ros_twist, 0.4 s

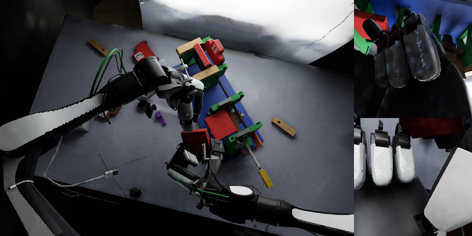R 315 22 144, 68 -20 -70, 22 -86 46, 74, tips 41 122 73, 45 21 81, 26 78 11, 41 75 -2, 54 74 -18. L 366 54 180, -56 -74 -37, 70 -19 -69, 38, tips 39 -103 77, 40 -38 79, 23 -72 15, 36 -75 1, 52 -72 -12. Camera 174 47 985, 24 6 -97, 25 -97 0

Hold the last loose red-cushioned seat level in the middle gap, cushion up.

right_twist: {linear: {x: -0.001, y: -0.002, z: 0.000}, angular: {x: 0.00, y: 0.00, z: 0.00}}
right_gripper: {position: 0.031}
right_thumb: {thumb_x: 0.000, thumb_y: 0.000, thumb_z: 0.000}
right_index: {index_x: 0.000, index_y: 0.000, index_z: 0.000}
right_middle: {middle_x: 0.000, middle_y: 0.000, middle_z: 0.000}
right_ring: {ring_x: 0.000, ring_y: 0.000, ring_z: 0.000}
right_little: {little_x: 0.000, little_y: 0.000, little_z: 0.000}
left_twist: {linear: {x: 0.000, y: -0.001, z: 0.001}, angular: {x: 0.00, y: 0.00, z: 0.00}}
left_gripper: {position: 0.035}
left_thumb: {thumb_x: 0.000, thumb_y: 0.000, thumb_z: 0.000}
left_index: {index_x: 0.000, index_y: 0.000, index_z: 0.000}
left_middle: {middle_x: 0.000, middle_y: 0.000, middle_z: 0.000}
left_ring: {ring_x: 0.000, ring_y: 0.000, ring_z: 0.000}
left_little: {little_x: 0.000, little_y: 0.000, little_z: 0.000}
